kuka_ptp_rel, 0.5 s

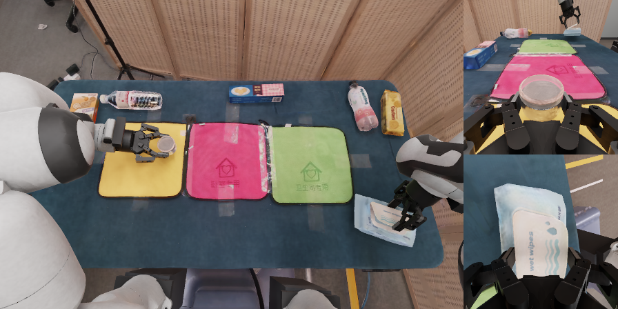R joints -8 13 -26 -138 -3 124 26, 297 -488 91, -43 14 -89, -87 22 45, 73. L joints 8 40 19 -119 -71 90 117, 478 249 67, 6 -94 -33, -100 -7 0, 55. Camera 167 -3 853, 36 3 -93, 8 -100 0

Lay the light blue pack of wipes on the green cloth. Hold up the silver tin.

R: PTP_REL {A1 -0.07, A2 0.20, A3 0.01, A4 0.24, A5 0.08, A6 -0.19, A7 -0.47}
R: GRIP(33.6)
L: PTP_REL {A1 -0.11, A2 -0.02, A3 0.14, A4 0.02, A5 0.01, A6 -0.05, A7 -0.06}
L: GRIP(33.6)
